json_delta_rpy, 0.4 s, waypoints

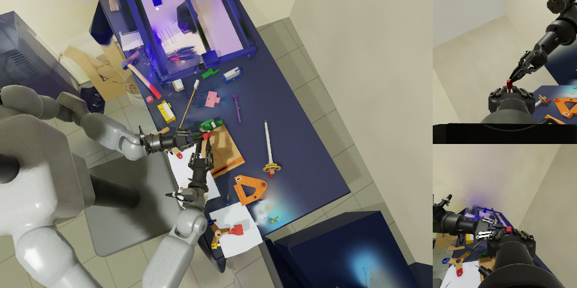R 523 -32 313, 45 87 -19, 85 -36 38, 29. L 536 -10 293, 96 -23 15, -11 -83 -55, 20. Camera 461 -308 1344, 9 23 -97, 93 -36 0

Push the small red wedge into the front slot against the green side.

{"right": {"position": {"x": -16.0, "y": -35.5, "z": 6.3}, "rotation": {"roll": -0.2, "pitch": 0.2, "yaw": -0.5}}, "left": {"position": {"x": -0.4, "y": 2.7, "z": -1.2}, "rotation": {"roll": -0.1, "pitch": 0.1, "yaw": 0.0}, "grip": 0.00}}
